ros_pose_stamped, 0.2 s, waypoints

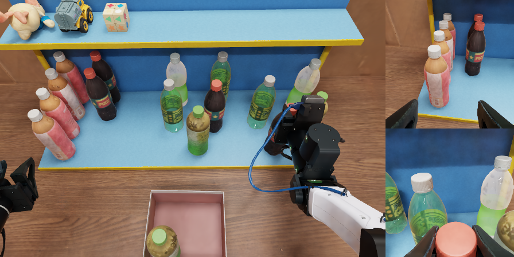R 438 -276 214, 99 -5 -14, -5 -100 0, 29. L 261 331 276, 95 9 -29, 10 -100 0, 50. Camera 24 -21 741, 56 0 -83, -2 -100 -1
right_pose: {position: {x: 0.4378, y: -0.2757, z: 0.2142}, orientation: {x: 0.756, y: -0.022, z: 0.654, w: 0.017}}
right_gripper: {position: 0.0287}
left_pose: {position: {x: 0.2608, y: 0.3311, z: 0.2758}, orientation: {x: -0.801, y: -0.038, z: -0.597, w: 0.030}}
left_gripper: {position: 0.0503}

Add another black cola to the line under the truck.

right_pose: {position: {x: 0.4359, y: -0.2718, z: 0.2399}, orientation: {x: 0.754, y: -0.021, z: 0.656, w: 0.018}}
right_gripper: {position: 0.0000}
left_pose: {position: {x: 0.2608, y: 0.3312, z: 0.2755}, orientation: {x: -0.801, y: -0.033, z: -0.598, w: 0.025}}
left_gripper: {position: 0.0505}
